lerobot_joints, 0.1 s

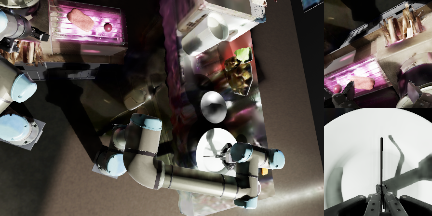R joints 10 -93 73 -70 -91 -10, 204 -668 453, -1 2 -100, 94 35 0, 4. L joints 73 -128 113 -104 -82 -15, 369 320 419, 49 1 -87, -2 100 0, 88. Camera 0 8 1276, 33 -32 -89, 32 -85 42
{"right_j1.pos": 9.6, "right_j2.pos": -92.9, "right_j3.pos": 73.4, "right_j4.pos": -70.2, "right_j5.pos": -90.7, "right_j6.pos": -10.3, "right_grip.pos": 5, "left_j1.pos": 73.5, "left_j2.pos": -127.6, "left_j3.pos": 112.8, "left_j4.pos": -104.1, "left_j5.pos": -81.9, "left_j6.pos": -15.1, "left_grip.pos": 100}

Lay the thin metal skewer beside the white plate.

{"right_j1.pos": 9.5, "right_j2.pos": -92.4, "right_j3.pos": 71.2, "right_j4.pos": -68.5, "right_j5.pos": -90.6, "right_j6.pos": -10.3, "right_grip.pos": 0, "left_j1.pos": 73.5, "left_j2.pos": -127.6, "left_j3.pos": 112.8, "left_j4.pos": -104.1, "left_j5.pos": -81.9, "left_j6.pos": -15.1, "left_grip.pos": 100}
